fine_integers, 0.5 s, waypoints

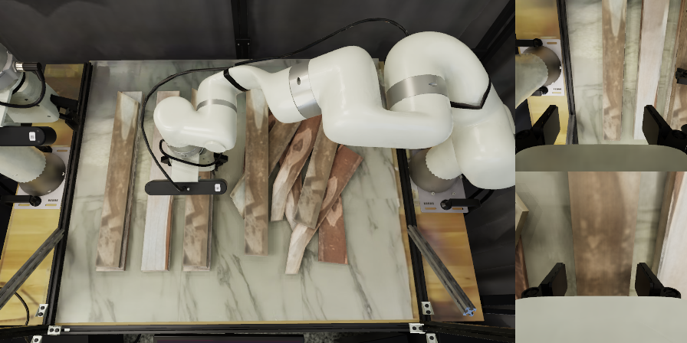R -8 96 58, 0 0 -100, -1 100 0, 72. L -1 350 299, 0 0 -100, 0 -100 0, 88. Camera -343 -59 954, 34 0 -94, -1 -100 -1
-811,9597,5817,-90,31403,-77,7220,-75,34980,29905,31411,-33,14,8781

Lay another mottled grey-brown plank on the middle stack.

2569,-1010,9002,1232,31353,87,8614,-90,34978,29898,31434,31,75,8864
